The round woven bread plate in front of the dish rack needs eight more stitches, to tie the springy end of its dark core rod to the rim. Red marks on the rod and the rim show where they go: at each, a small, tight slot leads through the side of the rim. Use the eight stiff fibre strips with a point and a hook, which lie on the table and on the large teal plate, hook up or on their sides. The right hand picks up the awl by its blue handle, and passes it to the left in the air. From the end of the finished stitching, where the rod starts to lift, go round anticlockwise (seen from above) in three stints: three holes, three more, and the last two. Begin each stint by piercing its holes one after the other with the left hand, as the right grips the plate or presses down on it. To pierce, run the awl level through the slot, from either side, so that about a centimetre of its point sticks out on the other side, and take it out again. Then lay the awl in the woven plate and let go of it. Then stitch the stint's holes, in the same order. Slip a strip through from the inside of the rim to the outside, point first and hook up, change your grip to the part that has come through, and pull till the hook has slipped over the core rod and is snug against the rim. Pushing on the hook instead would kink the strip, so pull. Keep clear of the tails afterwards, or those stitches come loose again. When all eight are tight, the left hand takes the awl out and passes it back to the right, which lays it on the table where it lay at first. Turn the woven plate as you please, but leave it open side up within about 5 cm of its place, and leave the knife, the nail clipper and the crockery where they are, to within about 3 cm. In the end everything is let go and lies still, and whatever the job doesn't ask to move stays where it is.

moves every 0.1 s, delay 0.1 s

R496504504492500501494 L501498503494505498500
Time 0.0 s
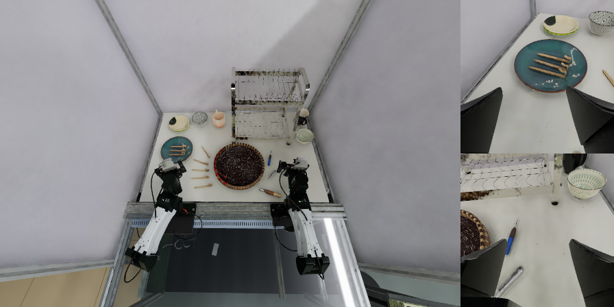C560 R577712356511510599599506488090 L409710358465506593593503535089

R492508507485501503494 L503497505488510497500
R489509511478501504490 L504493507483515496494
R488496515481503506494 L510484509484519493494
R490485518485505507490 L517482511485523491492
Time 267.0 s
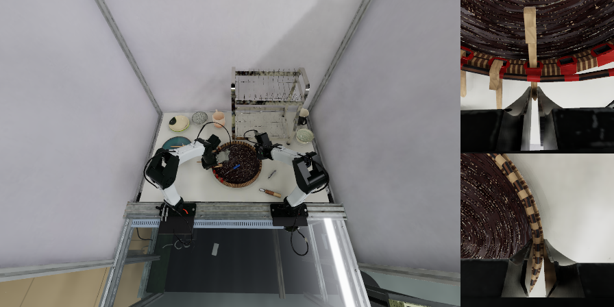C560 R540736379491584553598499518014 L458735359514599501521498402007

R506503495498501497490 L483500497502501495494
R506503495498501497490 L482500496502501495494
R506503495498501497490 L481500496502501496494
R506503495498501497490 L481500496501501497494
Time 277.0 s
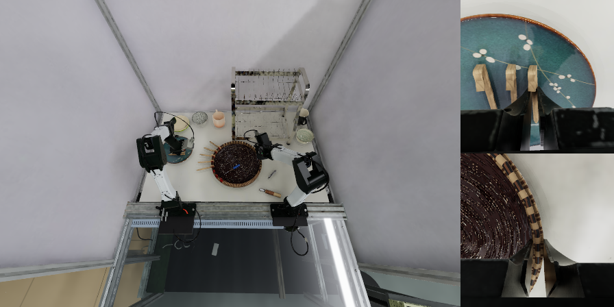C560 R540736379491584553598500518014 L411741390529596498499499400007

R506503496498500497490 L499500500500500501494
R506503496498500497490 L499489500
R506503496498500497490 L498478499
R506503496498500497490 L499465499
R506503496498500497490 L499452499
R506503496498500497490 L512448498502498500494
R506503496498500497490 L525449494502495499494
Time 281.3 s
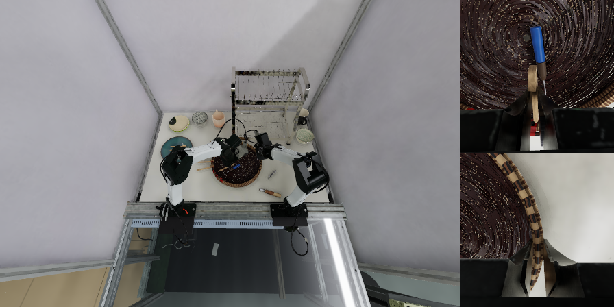C560 R540736379491584553598500518014 L493734361528595509541497409007

R506503496498500497490 L496499508504498498494
R506503496498500497490 L499494511504498497494
R506503496498500497490 L501492512505498497494
R506503496498500497490 L502490513505498496494
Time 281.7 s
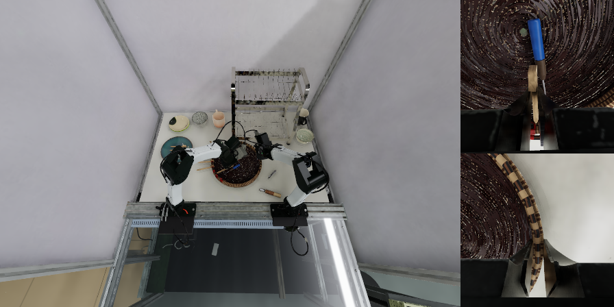C560 R540736379491584553598500518014 L492736360527596509541496409007

R506503496498500497490 L502490512505498496494
R506503496498500497490 L501490512504498497494
R506503496498500497490 L501490511504498497494
R506503496498500497490 L501489511504498497494
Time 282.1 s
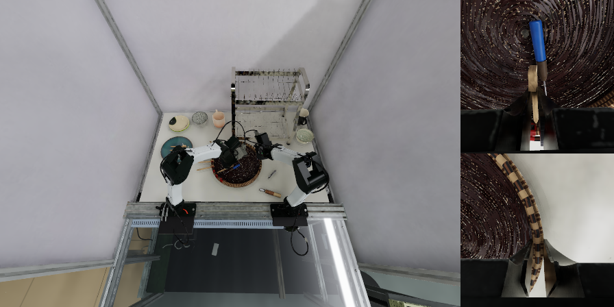C560 R540736379491584553598500518014 L492736360528596509542497409007

R506503496498500497490 L503490509504499497494
R506503496498500497490 L504490506503500497494
R506503495498500497490 L504491504503500498494
R506503496498500497490 L503493502
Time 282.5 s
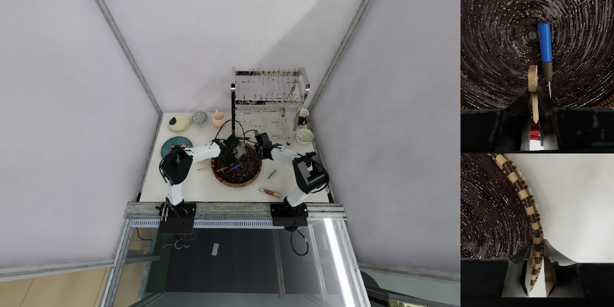C560 R540736379491584553598500518014 L491735362529595512543498410007

R506503496498500497490 L502496501
R506503496498500497490 L502498501
R506503496498500497490 L502499500
R506503496498500497490 L502499500
R506503496498500497490 L502499500
R506503496498500497490 L502499500
R506503496498500497490
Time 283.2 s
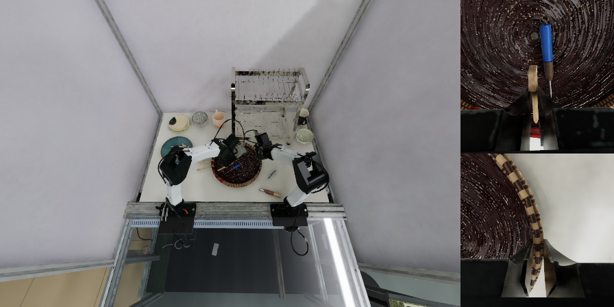C560 R540736379491584553598500518014 L492734363530595513543499410007

R506503496498500497490
R506503496498500497490
R506503496498500497490
R506503496498500497490 L498502498499501501494
R506503496498500497490 L497503497498502502494
R506503496498500497490 L495504496498502503494
R506503496498500497490 L493505494497502504494
R506503496498500497490 L491507493497502504494
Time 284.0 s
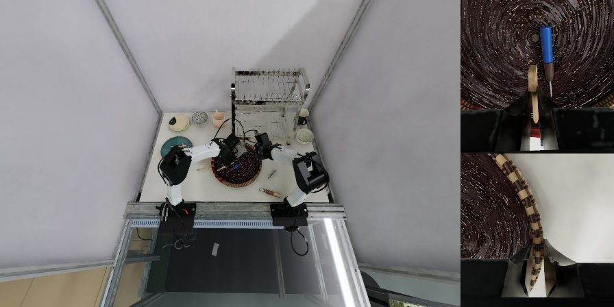C560 R540736379491584553598500518014 L492733363530594514543499410007

R506503496498500497490 L491508493497502504494
R506503496498500497490 L492507494497502504494
R506503496498500497490 L492507494497502504494
R506503496498500497490 L492507494497502504494
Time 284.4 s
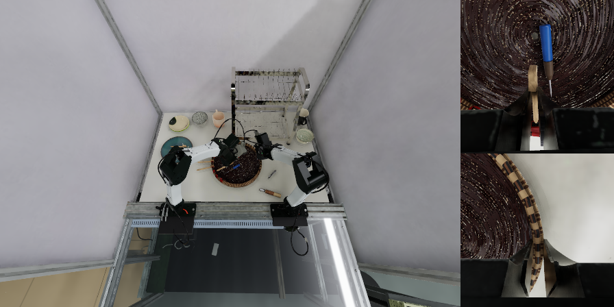C560 R540736379491584553598500518014 L492733363529595513543499410007

R506503496498500497490 L493507494498502503494
R506503496498500497490 L494507494498502503494
R506503496498500497490 L494507495498501503494
R506503496498500497490 L495507495498501503494
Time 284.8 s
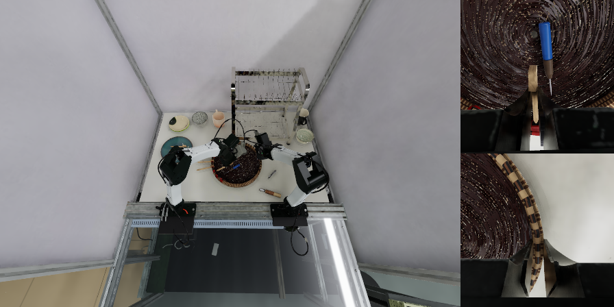C560 R540736379491584553598500518014 L491733363529595512542499409007

R506503496498500497490 L495507496498500502494
R506503496498500497490 L496506496
R506503496498500497490 L497506497
R506503496498500497490 L498505497
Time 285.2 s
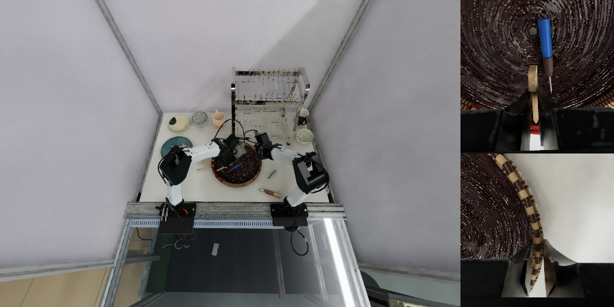C560 R540736379491584553598500518014 L490734362527596512541499409007

R506503496498500497490 L499504498
R506503496498500497490 L500503499
R506503496498500497490 L500502500
R506503496498500497490
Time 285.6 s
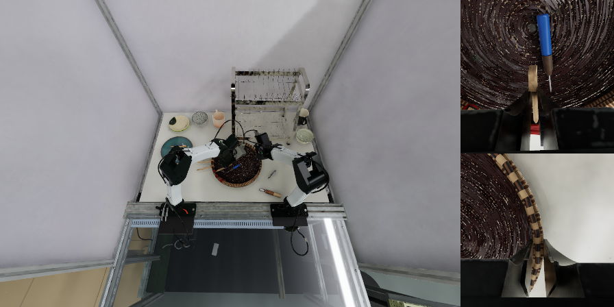C560 R540736379491584553598500518014 L490735361527596511541499409007

R506503496498500497490
R506503496498500497490 L498502500499500502494
R506503496498500497490 L496503499498501503494
R506503496498500497490 L493502497498501504494
R506503496498500497490 L491500497498501504494
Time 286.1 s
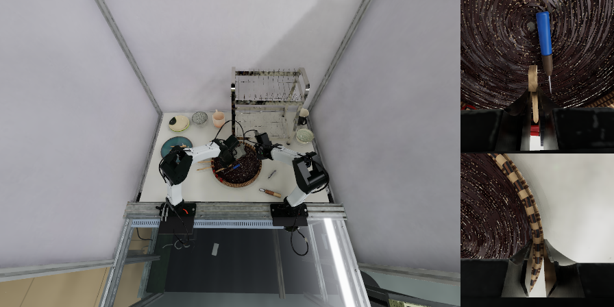C560 R540736379491584553598500518014 L489736361525596509541498409007

R506503496498500497490 L488496496499501503494
R506503496498500497490 L484495494
R506503496498500497490 L480495491
R506503496498500497490 L475494488
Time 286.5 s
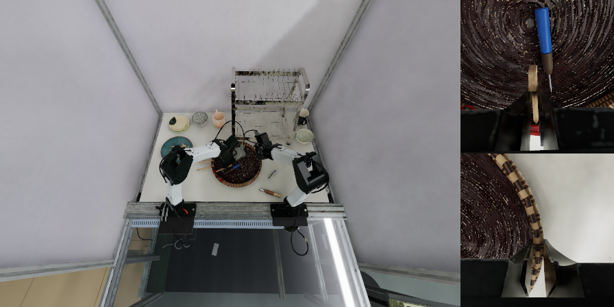C560 R540736379491584553598500518014 L488736361525596509540499408007

R506503496498500497490 L476494489499499503494
R506503496498500497490 L474496488497499503494
R506503496498500497490 L477496489497499503494
R506503496498500497490 L477496489498499503494
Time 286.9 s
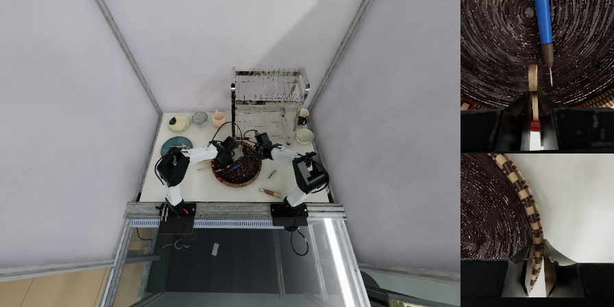C560 R540736379491584553598500518014 L484736359525596510540499408007

R506503496498500497490 L481495491
R506503496498500497490 L485494492
R506503496498500497490 L486495493
R506503496498500497490 L485495492
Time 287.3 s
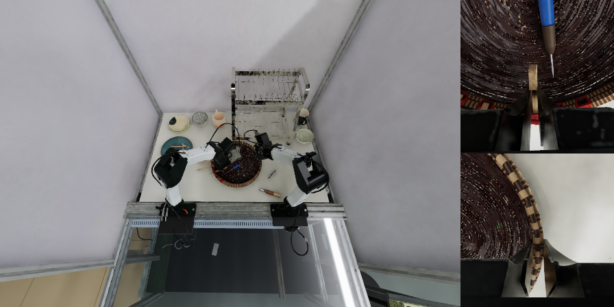C560 R540736379491584553598500518014 L481736357523597510540500408007

R506503496498500497490 L486495493
R506503496498500497490 L488496494
R506503496498500497490 L491496495
R506503496498500497490 L493496496
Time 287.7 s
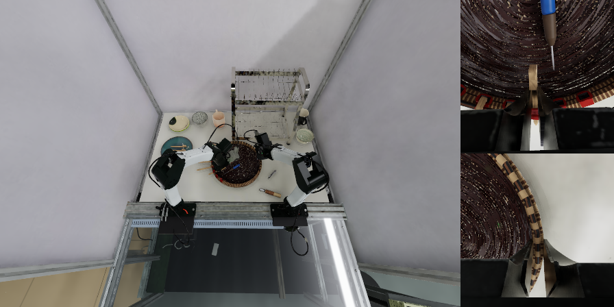C560 R540736379491584553598500518014 L479736357523597510540500408007

R506503496498500497490 L493496496
R506503496498500497490 L493496496
R506503496498500497490 L494496497
R506503496498500497490 L497496498
R506503496498500497490 L500497499
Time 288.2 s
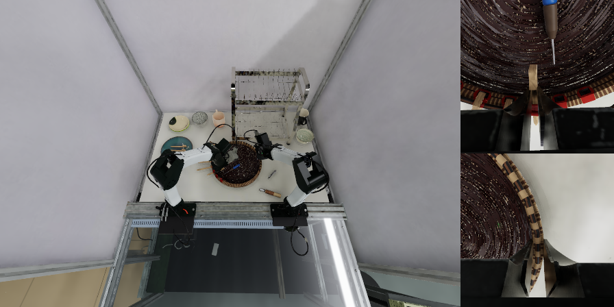C560 R540736379491584553598500518014 L476736356521597509541499409007

R506503496498500497490 L502497500
R506503496498500497490 L503497501
R506503496498500497490 L503497501
R506503496498500497490 L503497501
R506503496498500497490 L503497501
R506503496498500497490 L503497501
R506503496498500497490 L503497501
R506503496498500497490 L503497501
R505502496498500497490 L503497501
R505502496498500497490 L502498501
R505502496498500497490 L502498501
R504501498 L502499501
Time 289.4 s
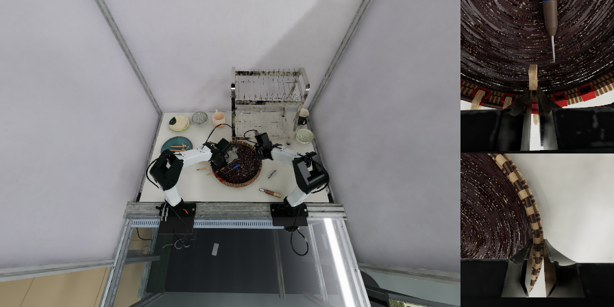C560 R541736378491585553598499518014 L476735355522597509541499409007

R504502498 L502499501
R504501498 L502499501
R504501498 L502499501
R504501498 L502499501
R504501498 L502499501
R504501498 L501499501500500499523
R504501498 L501499501500500499523
R504501498 L501499501500500499521
R503501497 L500501502
R503501497 L499502502
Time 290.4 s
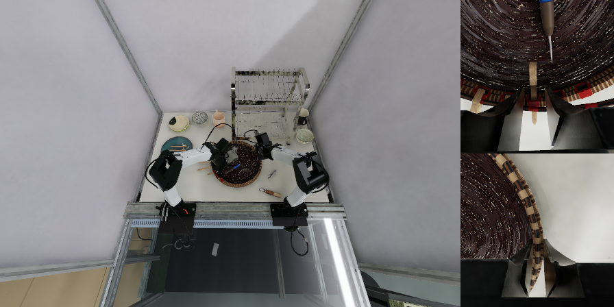C560 R541736379491585553598499518014 L477735355523597509540498408029

R503502497 L499502502
R503502497 L499502502
R503502497 L499492502
R503502497 L499481501
R503501497 L496474500
R503501497 L493470497499499502500
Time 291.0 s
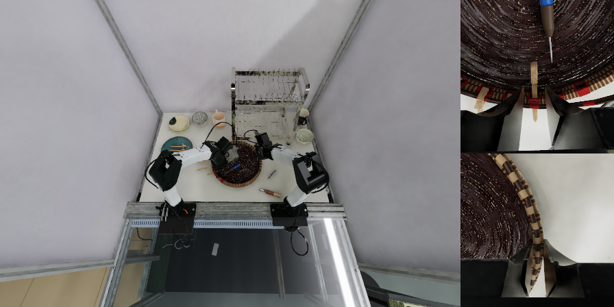C560 R541736379491585553598499518014 L478731356524597509540499409029

R503502497 L482477490497499506500
R503502497 L472485485495499510500
R503502497 L463495480494499513506
R503502497 L458500479493499515506
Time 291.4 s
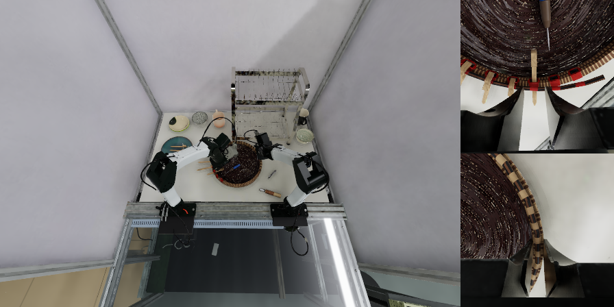C560 R541736379491585553598499518014 L475724354521598506541497409031

R503502497 L466501484495499513505
R503502498 L471508486496500511500
R503502497 L475515487496500510500
R503502497 L479521490497500509500
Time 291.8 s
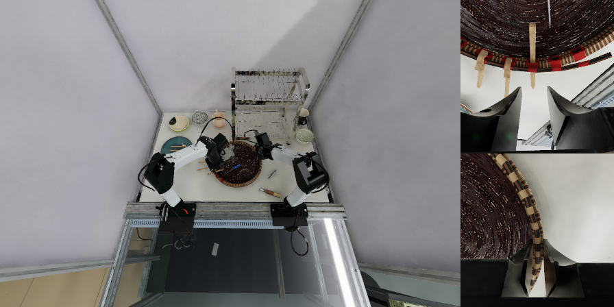C560 R541736379491585553598499518014 L469724351514599503542497409035

R503502497 L482523492498500507500
R503502497 L486522495499500506500
R503502497 L489521498500501505500
R503502497 L491520499501501504500
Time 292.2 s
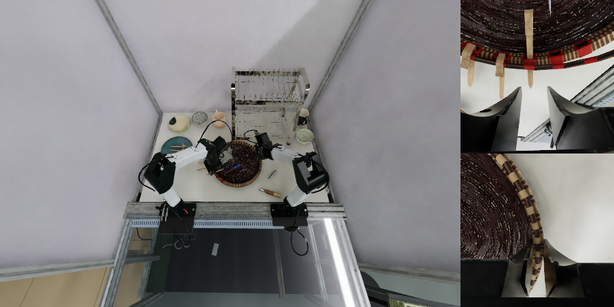C560 R541736379491585553598499518014 L466728350511599501542497410035

R503502497 L492521500500501504500
R503502497 L492519499500500504500
R503501498 L492519499500500504500
R503502497 L491521498499500505500
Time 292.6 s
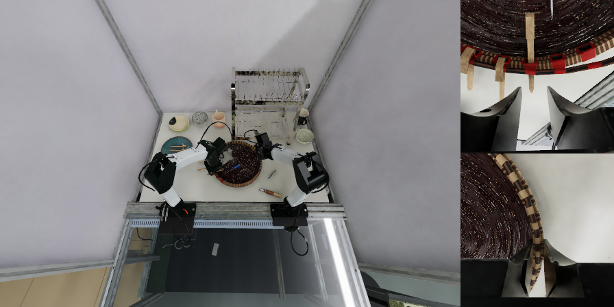C560 R541736379491585553598499518014 L466729350512599503542497409035

R503502497 L490521497499500505500
R503502497 L490518497498500505500
R503502498 L490516497498500505500
R503501497 L490515497498500505500
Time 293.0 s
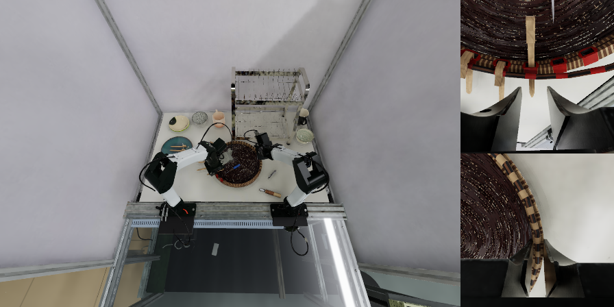C560 R541736379491585553598499518014 L466731350512599503542498409035

R503502497 L490515497498500506500
R503502497 L491514496498500506500
R503502497 L491512496498500505500
R503502497 L494507497499500503500
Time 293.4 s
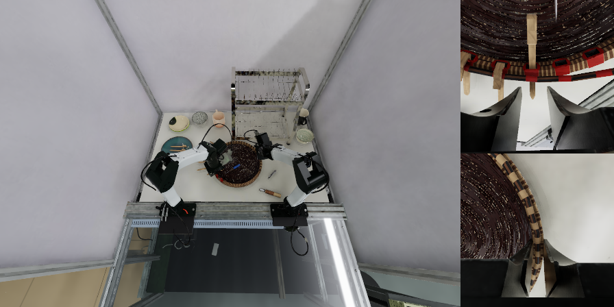C560 R541736379491585553598499518014 L465734350508600501543497410035

R503502498 L497502499
R503502497
R503502497
R503502497
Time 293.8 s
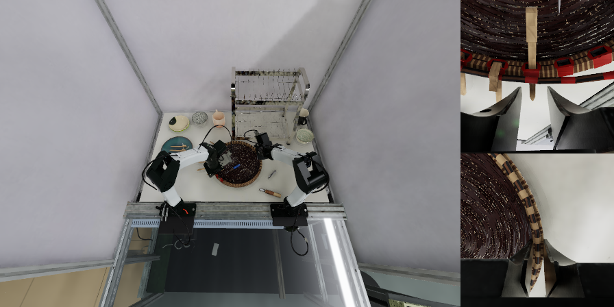C560 R541736379491585553598499518014 L464735349507600501542498409035

R503502497
R503502497 L500500500500500500465
R503502497 L500500500500500500465
R503502497 L500500500500500500477
R503502497 L500500499500500500494
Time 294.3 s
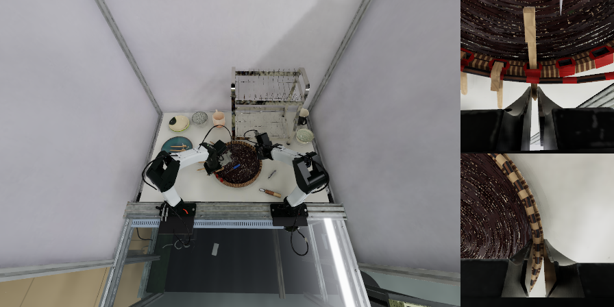C560 R541736379491585553598499518014 L464735350507600502542499409007

R503502498 L500500499500500500494
R503502498 L501500499500500500494
R503502497 L498499499501501498494
R503502497 L495499499501501497494
R503502498 L491500497502501495494
R503502497 L488500495503500494494
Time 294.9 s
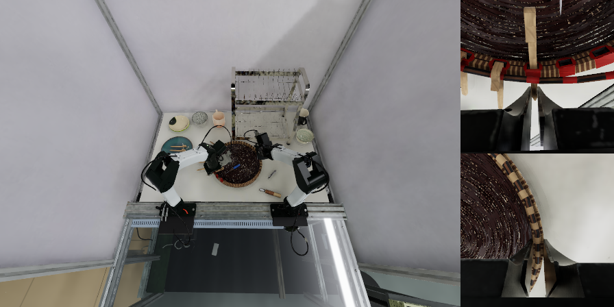C560 R541736379491585553598499518014 L464735350510599503542498409007

R503502497 L485500493503500494494
R503502497 L482500492503500495494
R503502497 L482500492502500495494
R503502497 L482500491502501496494
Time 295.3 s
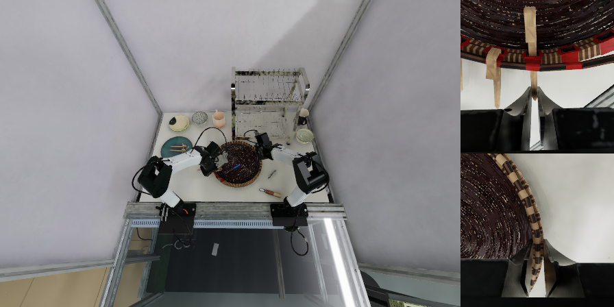C560 R541736379491585553598499518014 L459735348517598506542498409007

R503502497 L482500490501501497494
R503502498 L483500491
R503501498 L487500493501501499494
R503502497 L489500494
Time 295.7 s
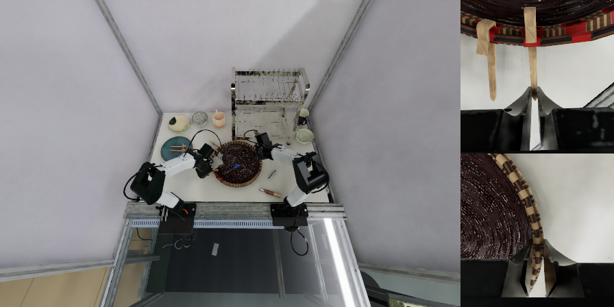C560 R541736379491585553598499518014 L454736346520598508542499409007

R503502497 L490500494
R503501498 L489499493
R503502497 L489499493
R503502497 L487500492
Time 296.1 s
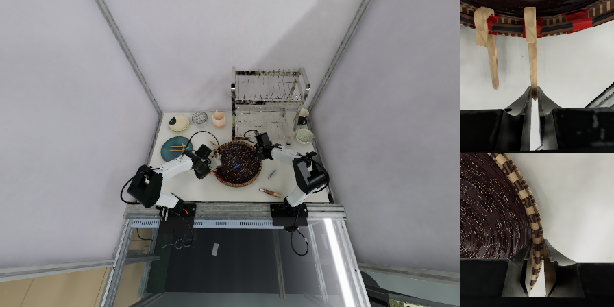C560 R541736379491585553598499518014 L453736345522597509541499409007

R503502497 L487501491
R503502497 L489501492
R503501498 L490500493
R503502497 L490499492498499503494
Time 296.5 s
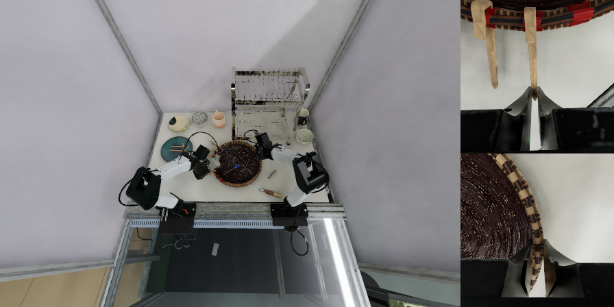C560 R541736378491585553598499518014 L452736345523597510541500409007

R503501497 L490499492497499503494
R503501498 L490499492497499503494
R503502497 L490499492497499503494
R503502497 L490499492497498503494
R503502498 L490500492497498503494
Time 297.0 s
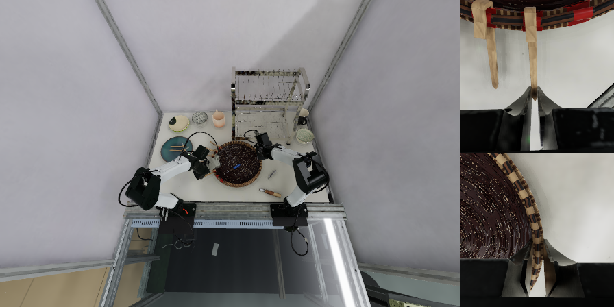C560 R541736378491585553598499518014 L452736345524596510540500409007

R503502498 L491501492497499504494
R503502498 L491502492497499504494
R503501498 L491502492497499504494
R503502498 L491502492497499504494
R503502498 L493502493497499504514
R503501498 L494502495497499504508
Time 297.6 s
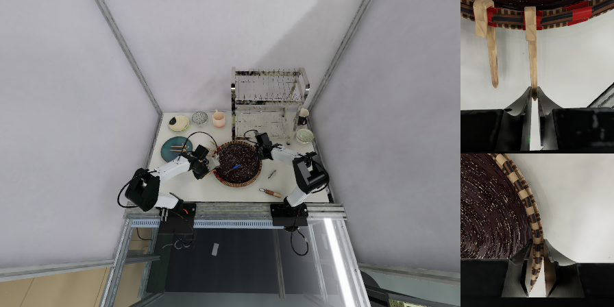C560 R541736378491585553598499517014 L452735345525596511541500409008

R503501498 L496502497497499504520
R503502498 L506500505500500500511
R503502498 L512490510502500497509
R503502498 L514481512503500496500
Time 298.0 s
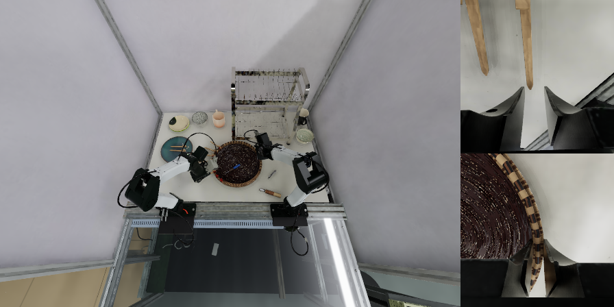C560 R541736378491585553598499518014 L447736341516599505542498409027

R503501498 L516472514503501496500
R503502498 L518464517505501494500
R503501498 L522459518505500494500
R503501498 L525458516505500494500
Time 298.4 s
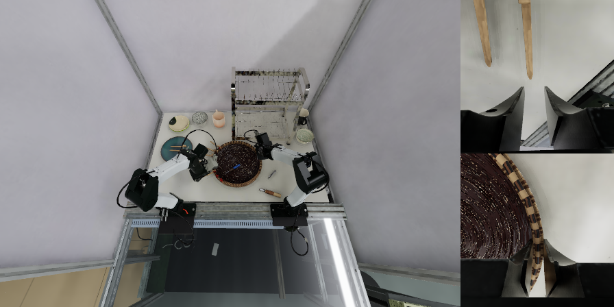C560 R541736378491585553598499518014 L447729342515599504542497409027

R503501498 L538466519505499493500
R503502498 L550476521505498493500
R503502498 L547488518504498493500
R503502498 L551496520504496493500
